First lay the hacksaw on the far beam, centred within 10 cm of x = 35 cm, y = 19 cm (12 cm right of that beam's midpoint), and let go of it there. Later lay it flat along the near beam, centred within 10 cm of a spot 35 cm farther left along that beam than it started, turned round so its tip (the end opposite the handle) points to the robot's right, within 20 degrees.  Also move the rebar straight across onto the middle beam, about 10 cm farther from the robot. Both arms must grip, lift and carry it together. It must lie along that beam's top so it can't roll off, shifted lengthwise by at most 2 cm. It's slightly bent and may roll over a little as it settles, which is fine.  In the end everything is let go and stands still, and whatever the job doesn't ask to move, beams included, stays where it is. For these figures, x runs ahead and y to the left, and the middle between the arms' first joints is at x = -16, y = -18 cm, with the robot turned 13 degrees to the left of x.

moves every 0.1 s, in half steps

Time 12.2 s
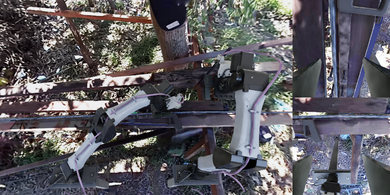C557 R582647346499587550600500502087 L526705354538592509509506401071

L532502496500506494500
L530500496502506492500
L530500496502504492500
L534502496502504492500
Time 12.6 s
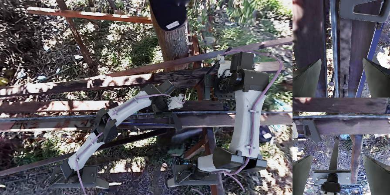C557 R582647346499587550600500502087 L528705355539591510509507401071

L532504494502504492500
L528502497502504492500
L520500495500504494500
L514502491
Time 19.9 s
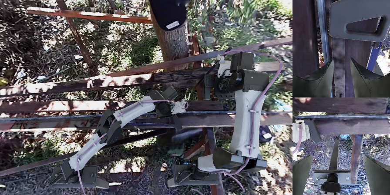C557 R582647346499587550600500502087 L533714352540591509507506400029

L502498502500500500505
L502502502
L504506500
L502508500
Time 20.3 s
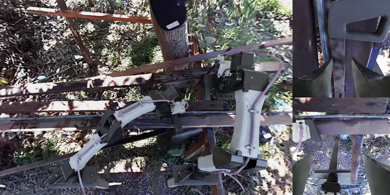C557 R582647346499587550600500502087 L533714353540591509507506400032

L502512498
L498518494
L500516494
L500510494
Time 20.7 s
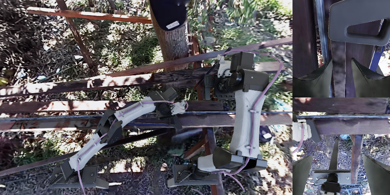C557 R582647346499587550600500502087 L534716353541591509507507400032

L498516492
L500500500500500500500
hold
hold
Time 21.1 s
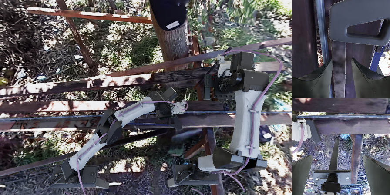C557 R582647346499587550600500502087 L534716353541591509507507401032

hold
hold
L502504504500500502492
L502510506498500504492
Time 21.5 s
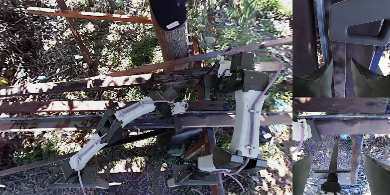C557 R582647346499587550600500502087 L534716353540591509507507400028

L502510506498500502471
L502508502498500500475
L500508500498500500481
L500508500498500500481
L500508500498500500481
L500508500
L500508500
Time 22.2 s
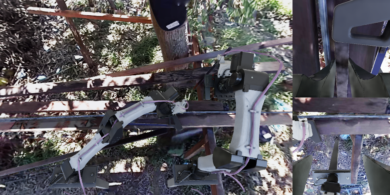C557 R582647346499587550600500502087 L534716354540591509508507401020

L500504500
L500500500
L498488500500502498490
L496476500
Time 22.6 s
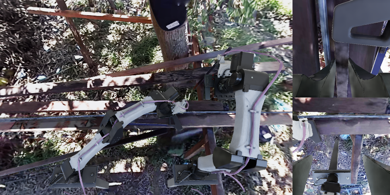C557 R582647346499587550600500502087 L534716354539592509508507401020

L488456499
L482436499502500496490
L476414503504500492490
L470392504505502490490
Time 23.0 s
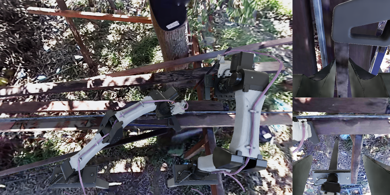C557 R582647346499587550600500502087 L531716351535593506507504400020

L464374504505502490490
L467360512509502483490
L479362519513500479490
L489368521515500475490
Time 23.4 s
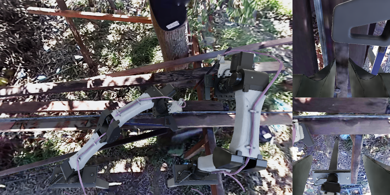C557 R582647346499587550600500502087 L526710351533594505507503400020

L493386512513502479490
L494406508509502481490
L494420508507502486490
L494424508507502486490
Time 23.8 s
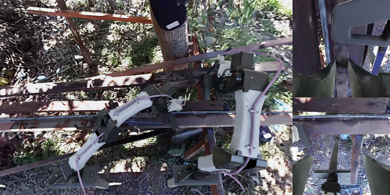C557 R582647346499587550600500502087 L525706351534594505507503400020

L499422512509502483490
L503422514511502481490
L503422514511502481490
L501422514511500481490
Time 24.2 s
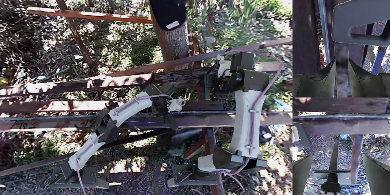C557 R582647346499587550600500502087 L525706351534594505507503400020

L499424512509500483490
L499422510509500483490
L499420510509500483490
L499422510509500483490
L499420510509500483490
L499422510509500483490
L499420510509500483490
L499420510509500483490
L499420510509500483490
L499420510509500483490
L499420510509500483490
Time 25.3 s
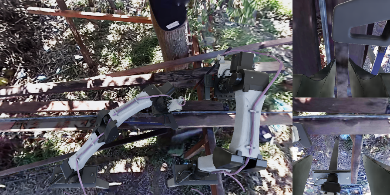C557 R582647346499587550600500502087 L526706351535594506507503400020

L499424510509500483490
L498432508507502486490
L500454504506502492490
L502478500504502496490
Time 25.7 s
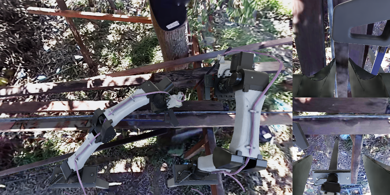C557 R582647346499587550600500502087 L525698352539592508508506400020

L504484500
L504484502
L504484502
L500482504504498496490
L496480506502494496490
L485478513502486496490
L477474519502480498490
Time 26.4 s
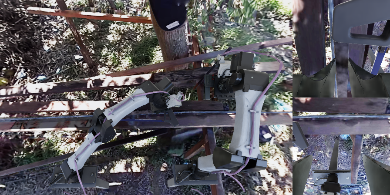C557 R582647346499587550600500502087 L524699353539592508509505401020

L463468528500468498490
L454462535500460498490
L442458539500452500490
L434460540500446502490
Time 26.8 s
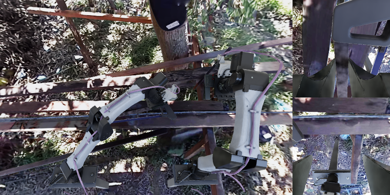C557 R582647346499587550600500502087 L518696358538591513526503404020

L430468540500442502490
L428474538498440502490
L430478538498440502490
L432480540500440500490
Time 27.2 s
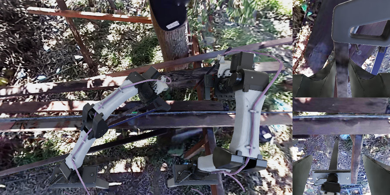C557 R582647346499587550600500502087 L507694364532593520551501414020

L432482538500440500490
L434482538500440500490
L434484538502440500490
L434486536502440500490
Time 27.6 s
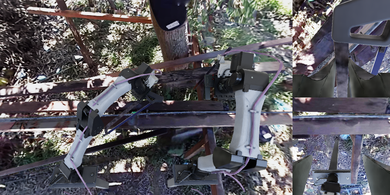C557 R582647346499587550600500502087 L497694369525594525573499432020

L432486534502438500490
L432486534502438498490
L432486534502438498490
L432486534502440500490
